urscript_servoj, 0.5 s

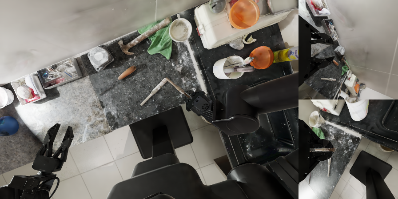R joints -122 -61 178 -148 82 -6 48, 181 -231 136, 25 11 -96, -50 87 -3, 10. L joints 50 126 -49 -124 25 -72 59, 243 297 290, 75 -48 -45, -53 -85 1, 43. Camera 286 -99 880, -9 6 -99, -34 -94 -3
servoj([-2.1246, -1.0616, 3.1001, -2.5874, 1.4303, -0.1036, 0.8446]) # right
rq_move(230) # right
servoj([0.8730, 2.2070, -0.8502, -2.1615, 0.4436, -1.2587, 1.0213]) # left
rq_move(148) # left

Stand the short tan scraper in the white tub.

servoj([-2.2482, -0.7365, 3.0089, -2.5267, 1.1843, -0.5242, 0.8059]) # right
rq_move(255) # right
